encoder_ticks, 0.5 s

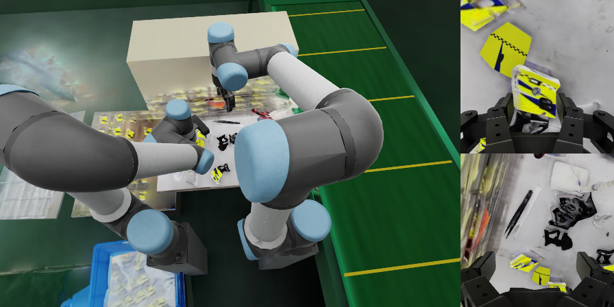R joints -170 -85 107 -112 -90 80, 470 -6 202, 0 0 -100, -94 -35 0, 85. L joints -215 -87 143 -146 -90 19, 352 146 25, -1 0 -100, -81 -58 1, 45. Camera -157 4 924, 48 -2 -88, -7 -100 -1
116,1086,3262,772,1023,2961,85,-403,1054,3680,392,1022,2269,45

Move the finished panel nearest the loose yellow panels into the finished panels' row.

116,1086,3262,772,1023,2961,85,-460,917,3722,483,1024,2044,35
